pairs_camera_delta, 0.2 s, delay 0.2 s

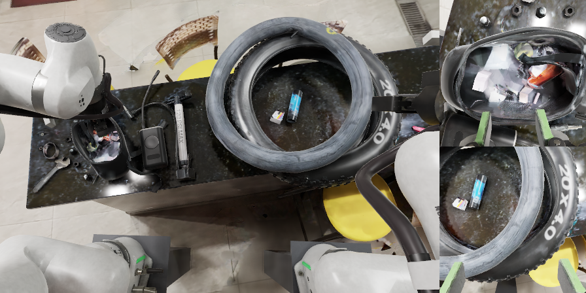R 368 -89 581, 4 -15 99, 100 -1 -4, 91. L -353 -57 821, -19 46 86, -50 -81 32, 49. Camera 923, -2 -32 -95

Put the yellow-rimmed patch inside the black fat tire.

L: position x=-43 y=+9 z=+9 rotation rx=+2.7 ry=-0.8 rz=-2.9
